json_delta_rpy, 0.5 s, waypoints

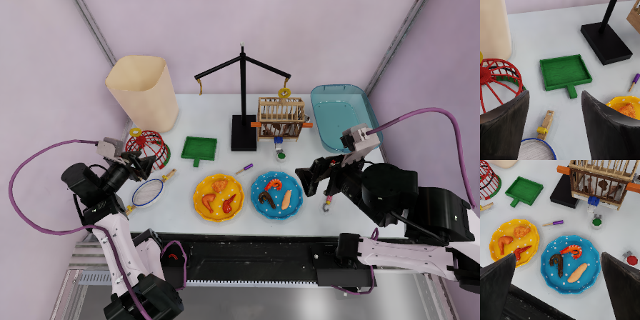R 155 -153 359, 84 45 -29, 42 -89 -15, 86. L 259 327 242, 92 -37 -11, -36 -93 7, 52. Camera -123 9 849, 51 3 -86, 1 -100 -3

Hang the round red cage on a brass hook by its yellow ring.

{"left": {"position": {"x": 95.6, "y": 108.7, "z": -78.1}, "rotation": {"roll": 3.9, "pitch": -3.2, "yaw": -4.9}, "grip": 0.60}}
